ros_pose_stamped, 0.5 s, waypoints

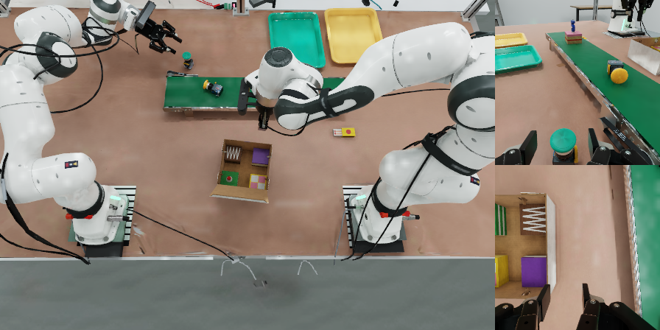R 267 -82 181, -1 8 -100, 99 -12 -2, 40. L 665 271 121, -32 -84 -44, -94 35 0, 61. Camera -224 -12 1124, 33 -2 -95, -1 -100 1
right_pose: {position: {x: 0.2666, y: -0.0822, z: 0.1809}, orientation: {x: -0.749, y: -0.662, z: -0.021, w: 0.032}}
right_gripper: {position: 0.0403}
left_pose: {position: {x: 0.6653, y: 0.2706, z: 0.1210}, orientation: {x: 0.484, y: -0.696, z: 0.301, w: 0.436}}
left_gripper: {position: 0.0611}

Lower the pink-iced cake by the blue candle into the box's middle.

right_pose: {position: {x: 0.3486, y: -0.1225, z: 0.2002}, orientation: {x: -0.750, y: -0.657, z: -0.053, w: 0.046}}
right_gripper: {position: 0.0354}
left_pose: {position: {x: 0.6654, y: 0.2707, z: 0.1209}, orientation: {x: 0.484, y: -0.696, z: 0.301, w: 0.436}}
left_gripper: {position: 0.0609}
